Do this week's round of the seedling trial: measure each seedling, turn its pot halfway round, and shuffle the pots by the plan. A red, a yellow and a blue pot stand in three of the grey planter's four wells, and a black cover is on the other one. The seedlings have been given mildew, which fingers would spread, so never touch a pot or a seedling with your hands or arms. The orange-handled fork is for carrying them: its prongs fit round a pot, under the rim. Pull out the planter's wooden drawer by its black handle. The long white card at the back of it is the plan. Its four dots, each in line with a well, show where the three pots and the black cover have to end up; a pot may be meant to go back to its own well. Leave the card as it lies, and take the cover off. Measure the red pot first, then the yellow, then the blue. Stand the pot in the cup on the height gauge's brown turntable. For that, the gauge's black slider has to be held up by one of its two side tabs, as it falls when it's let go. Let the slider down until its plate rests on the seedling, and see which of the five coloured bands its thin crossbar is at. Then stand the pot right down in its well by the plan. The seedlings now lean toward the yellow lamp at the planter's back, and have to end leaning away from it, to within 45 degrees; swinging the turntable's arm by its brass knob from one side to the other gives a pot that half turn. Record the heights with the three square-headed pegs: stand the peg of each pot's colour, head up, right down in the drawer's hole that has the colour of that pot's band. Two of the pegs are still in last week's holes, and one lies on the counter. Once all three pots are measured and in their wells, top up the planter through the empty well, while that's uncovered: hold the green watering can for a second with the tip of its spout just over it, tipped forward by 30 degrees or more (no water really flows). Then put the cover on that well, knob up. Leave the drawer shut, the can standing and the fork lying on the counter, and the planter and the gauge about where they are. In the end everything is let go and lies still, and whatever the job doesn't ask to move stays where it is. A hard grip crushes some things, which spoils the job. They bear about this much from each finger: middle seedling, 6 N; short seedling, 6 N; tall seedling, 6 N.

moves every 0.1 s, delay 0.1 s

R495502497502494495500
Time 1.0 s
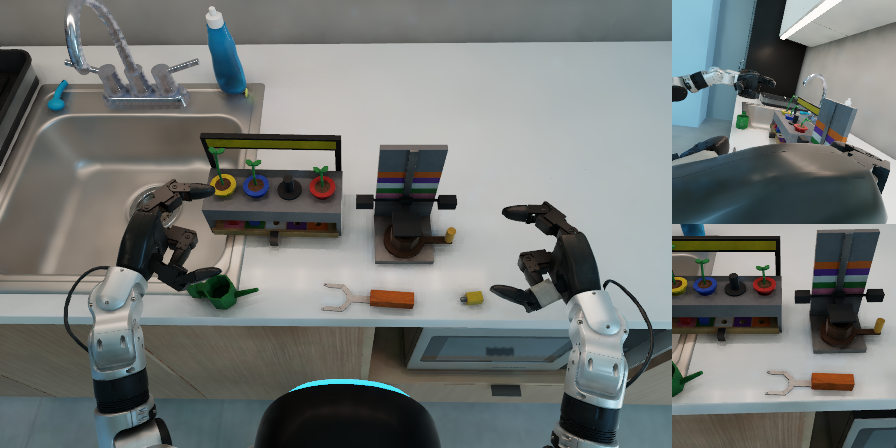C559 R550644326404486525528475593096e562657256 L453637331598483510486471595098e433658264

R490504493505488490500
R486506491507484486500
R485506490507483485500
R485505490507483485487
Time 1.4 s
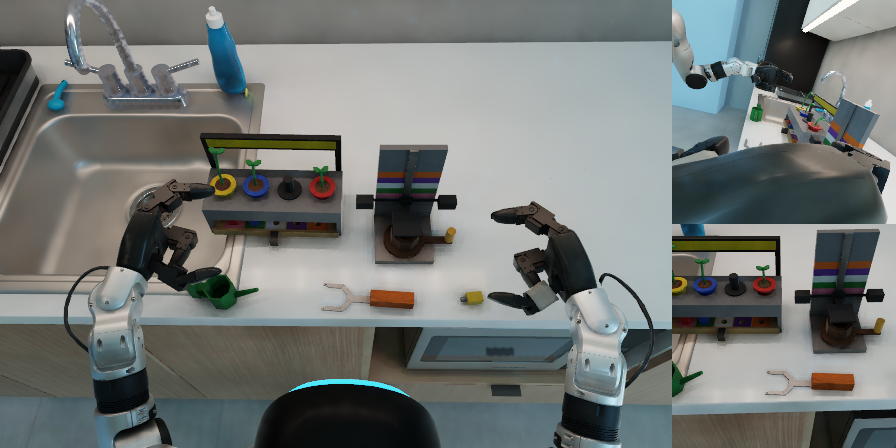C559 R545646323400500506506466594095e563656256 L453637331598483510486471595098e433658264

R485505490507482485487
R485505491508482485490
R485505491508482485500
R485505491508483485500
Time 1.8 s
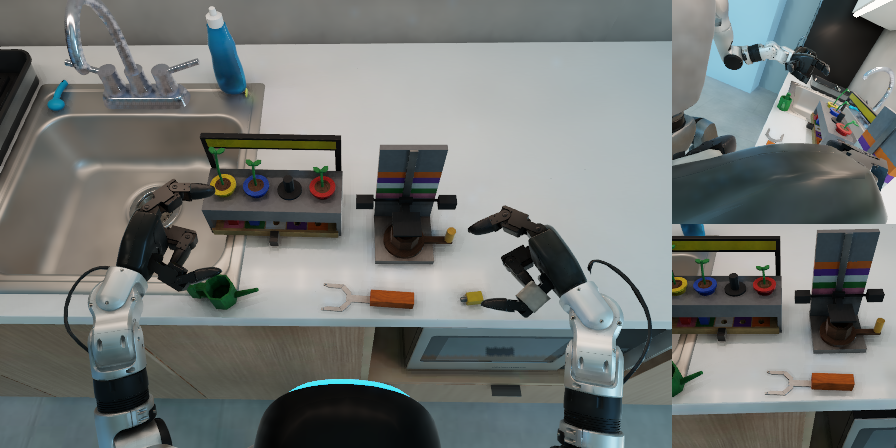C559 R541647320402515489483460590085e564655257 L453637331598483510486471595098e433658264

R485505492507483485500
R485506493507483485500
R485508494507482485500
R486509495507482486500
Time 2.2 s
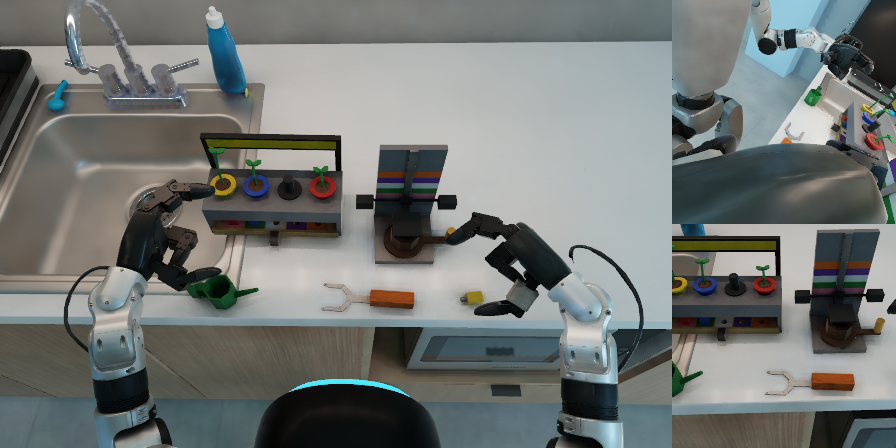C559 R535650318410533471459458581085e565653260 L453637331598483510486471595098e433658264

R486510496507482486500
R486511497507483486500
R485512497507483486500
R485513499507483486500
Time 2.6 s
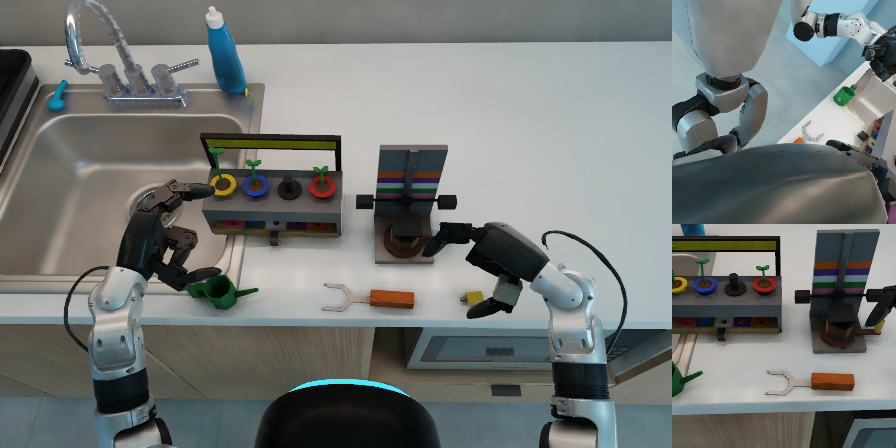C559 R530654316425550457436461566085e564652265 L453637331598483510486471595098e433658264

R485513500508482486500
R485514501507482486500
R485515501507482486500
R485516502507483486500
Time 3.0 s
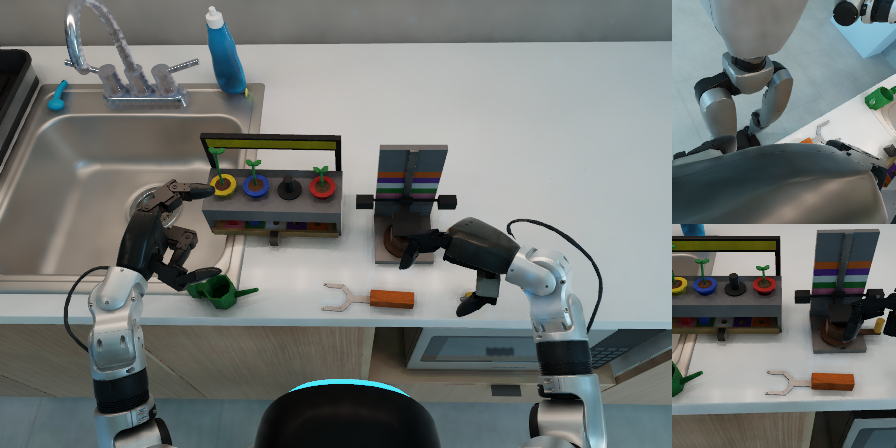C559 R525658317445566449418468547085e561650271 L453637331598483510486471595098e433658264

R486517503507483485500
R486517504507483485500
R486517505507482486500
R490512503504488491500
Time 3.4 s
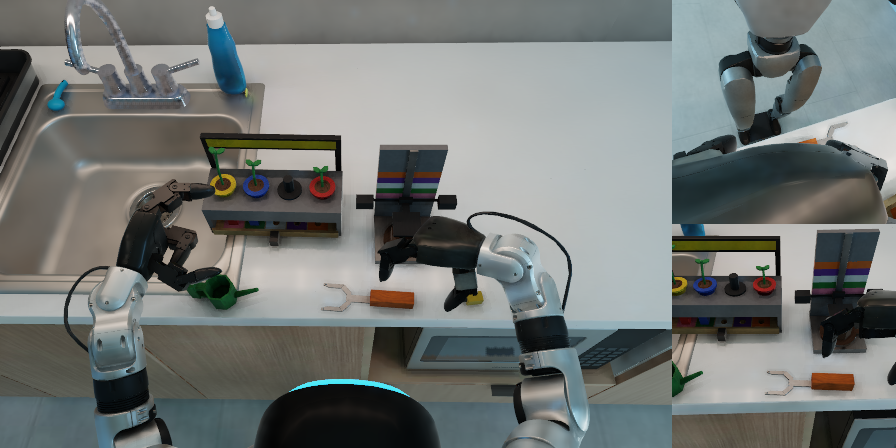C559 R520664318468578446406481527085e558649277 L453637331598483510486471595098e433658264

R492511502504489492500
R491509503504490492500
R489508504505489492500
R493504503503493495500
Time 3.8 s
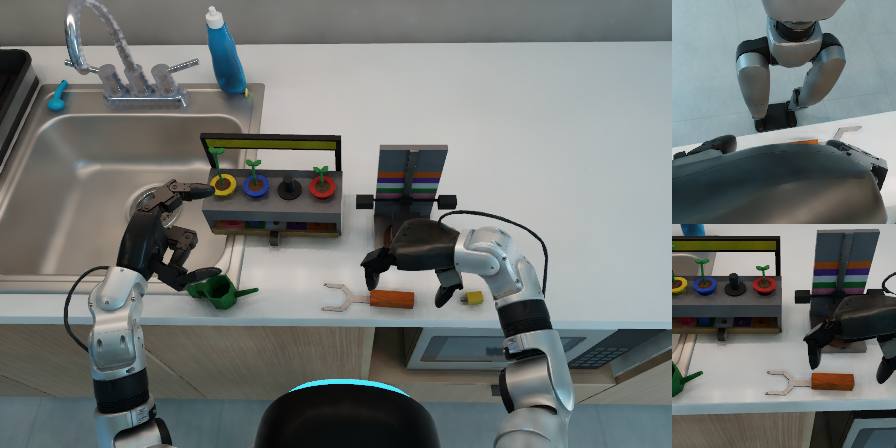C559 R517669319485583447401491513085e554647282 L453637331598483510486471595098e433658264

R495503502503494496500
R494502503503494497500
R492503503504493496500
R492503503503493496500
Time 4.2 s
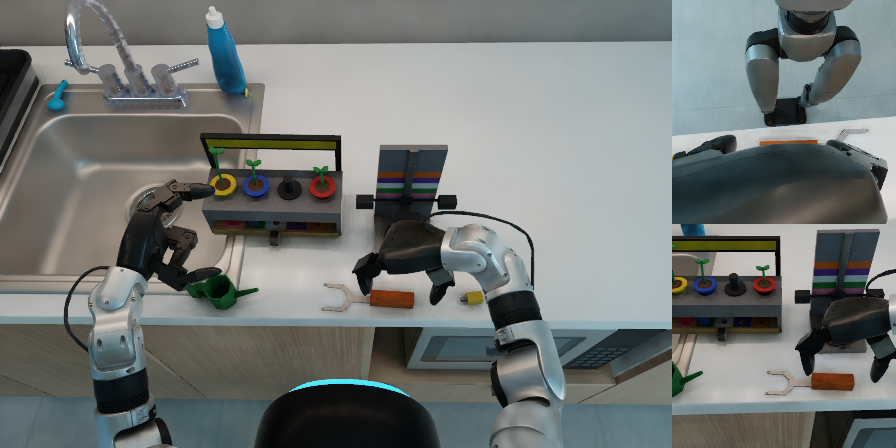C559 R516671319492585448400496507085e552646284 L453637331598483510486471595098e433658264

R492503503503493496500
R493501503503495497500
R496500502502497499500
R497497502
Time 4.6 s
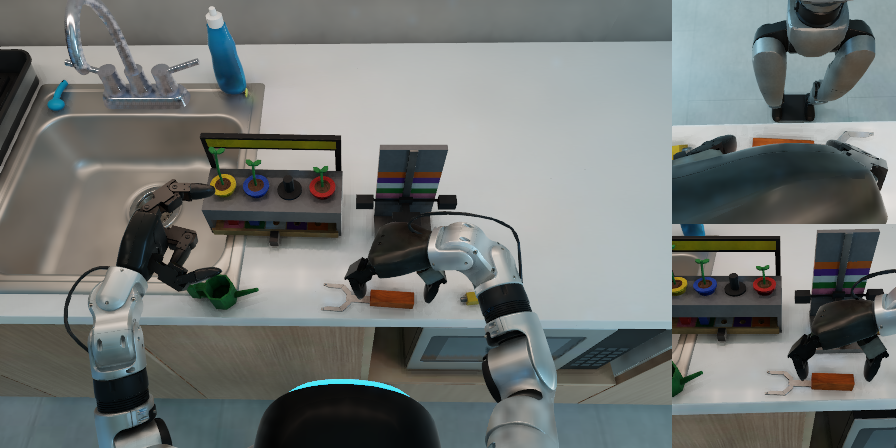C559 R515673319500586450400501502085e550645286 L453637331598483510486471595098e433658264

R497496502
R496495502
R496495502
R497496501
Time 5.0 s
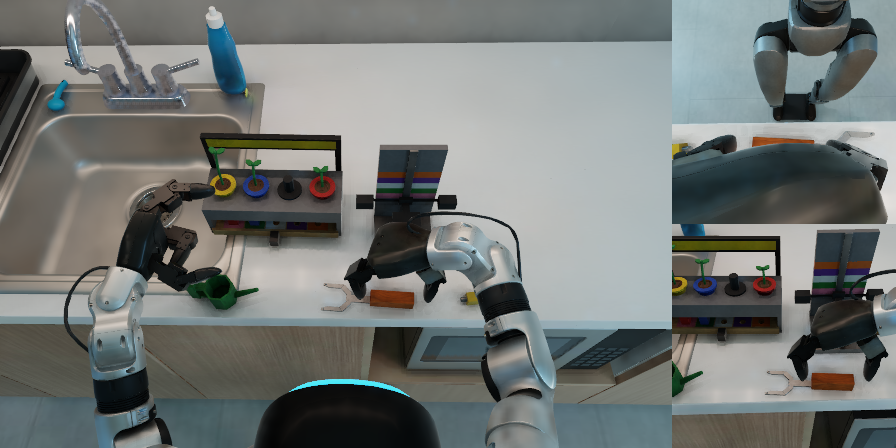C559 R515672320500587450400501501085e549645286 L453637331598483510486471595098e433658264

R498497501
R498498500
hold
hold
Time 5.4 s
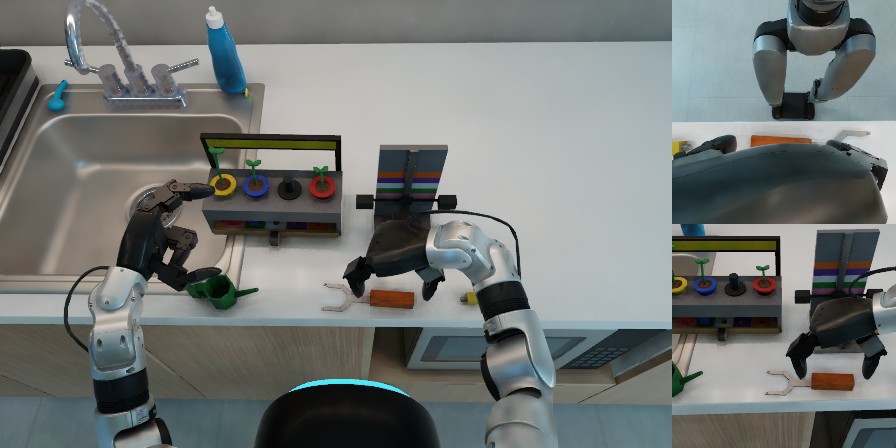C559 R514672320500587451400500501085e549645286 L453637331598483510486471595098e433658264

hold
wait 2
R501506500
R502512500
R503517500
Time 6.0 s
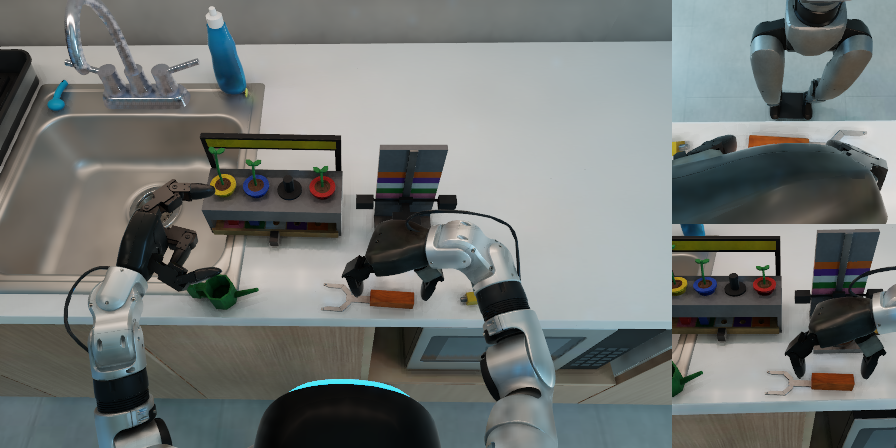C559 R514673320498587451400498501085e549645286 L453637331598483510486471595098e433658264

R504518499
R503514499
R503511499
R502507499
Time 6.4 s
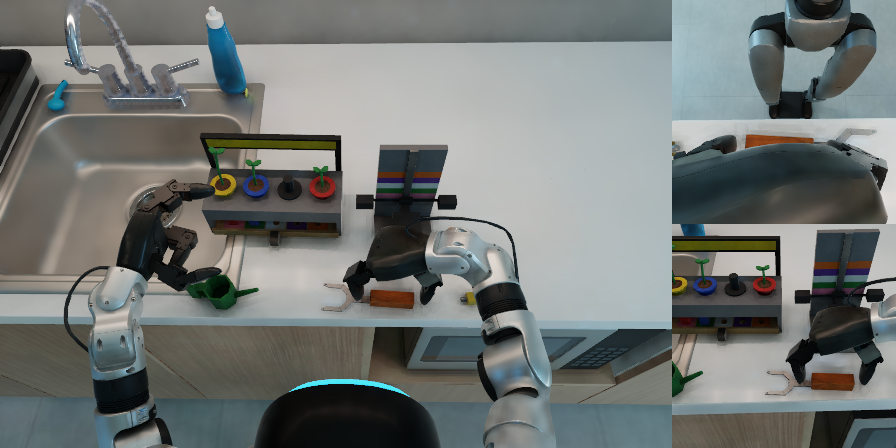C559 R514677320498587450400498501085e548645286 L453637331598483510486471595098e433658264

R502504499
R501502499500499498471
R502502499500500498471
R502502499500500498478
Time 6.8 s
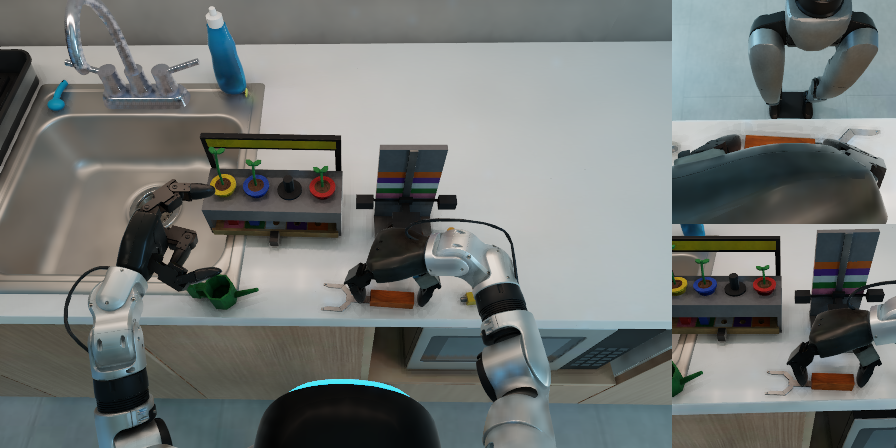C559 R514677320499587450400499501067e548645286 L453637331598483510486471595098e433658264

R502502500500500499491
R502502500499500499492
R502502500499500499492
R500496499499504499490
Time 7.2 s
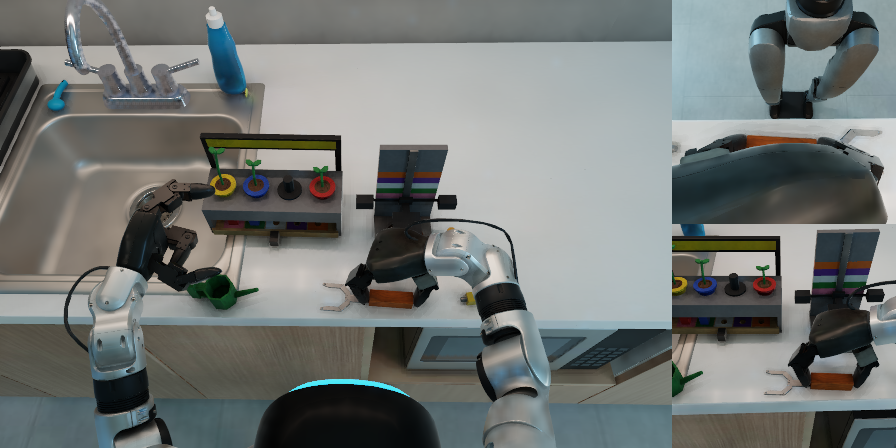C559 R514677320498587450400499501067e549646285 L453637331598483510486471595098e433658264

R499490499500509499490
R496490500500516500490
R494492502501520501490
R492493503501522502490
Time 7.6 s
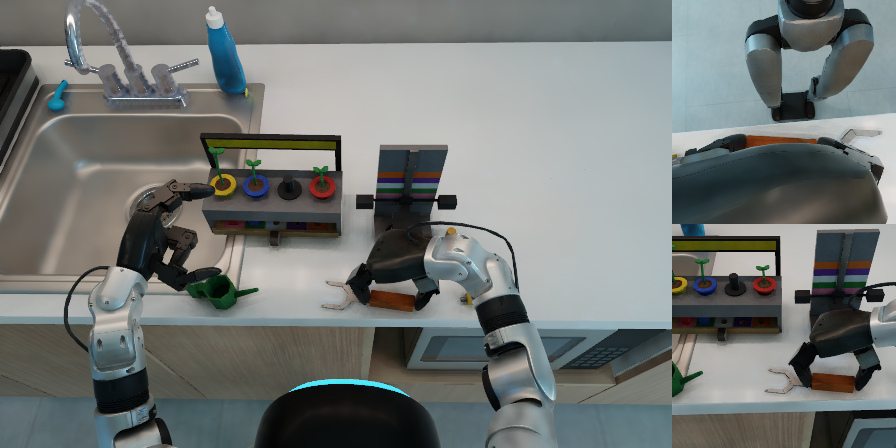C559 R514677319493586449401501516067e550650281 L453637331598483510486471595098e433658264

R492493503502522501490
R492494503502523501490
R492494503502523501490
R493495503502523500490
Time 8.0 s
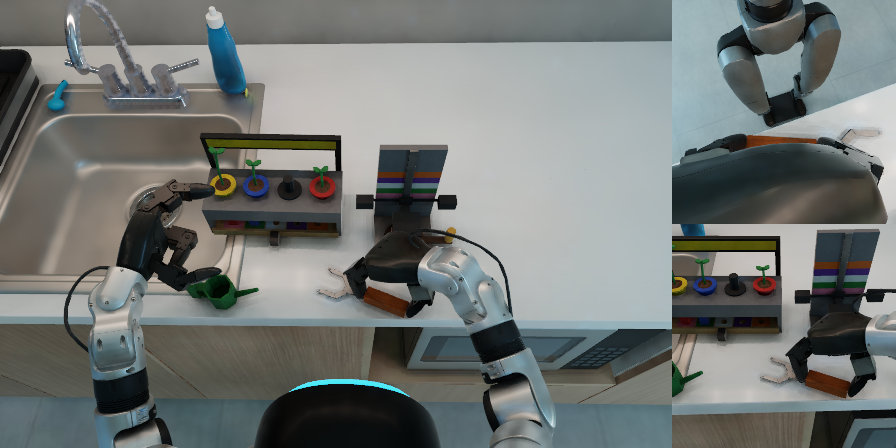C559 R511676319480586453409501541067e550656276 L453637331598483510486471595098e433658264

R493496503502523500490
R493497502502523500490
R494497502502523500490
R494497502502523500490
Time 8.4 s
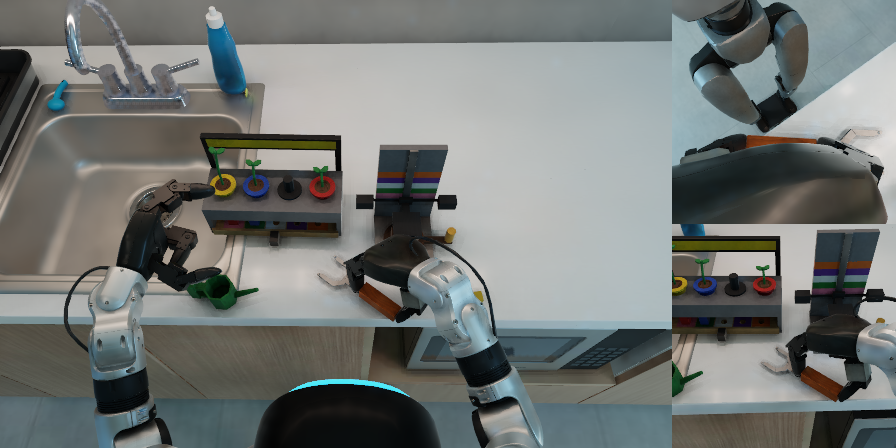C559 R508675319466586461425500566067e546661271 L453637331598483510486471595098e433658264

R494498502502523500490
R494498501501523500490
R494498500501523499490
R494499500501523499490
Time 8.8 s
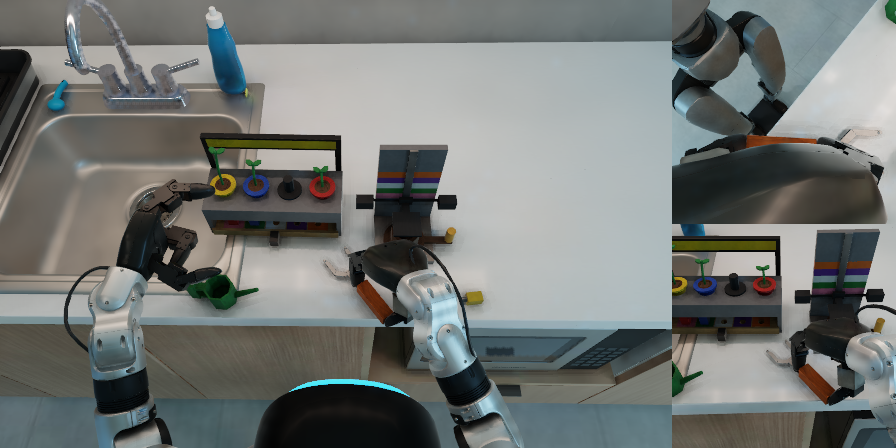C559 R506675319458586470443501582067e541663268 L453637331598483510486471595098e433658264

R494500500502523499490
R496503500502516499490
R498505500502509498490
R499508500501504498490
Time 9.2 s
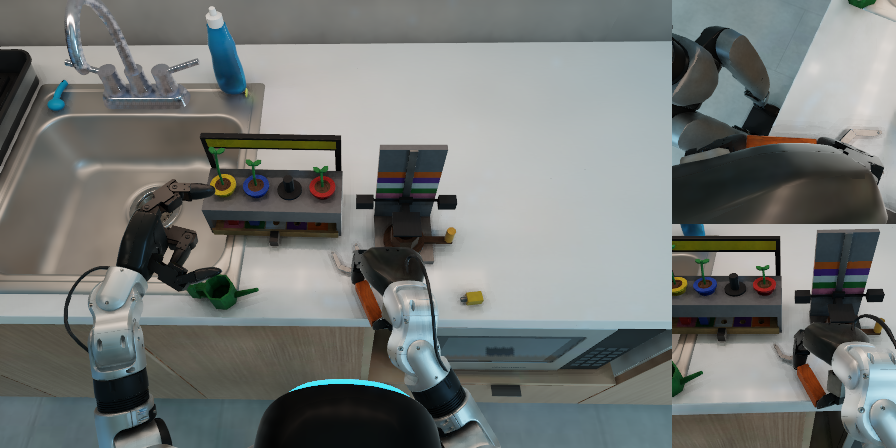C559 R505676319453586480461500592067e536665267 L453637331598483510486471595098e433658264

R497508500
R497505500
R498503499
R498502498
